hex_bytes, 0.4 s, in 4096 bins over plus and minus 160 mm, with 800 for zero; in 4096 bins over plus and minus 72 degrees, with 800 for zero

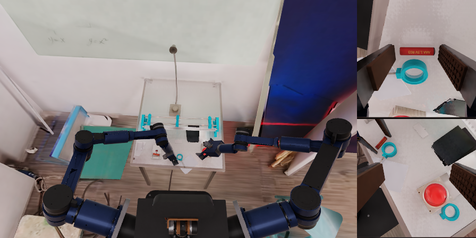R 145 1211 489, -47 82 32, 56 0 83, 75. L -10 1321 470, 19 98 8, -38 0 93, 55. Camera 1334, 1 87 50, 100 -1 0

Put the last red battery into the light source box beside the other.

80080080080080080000D806801817800800800406
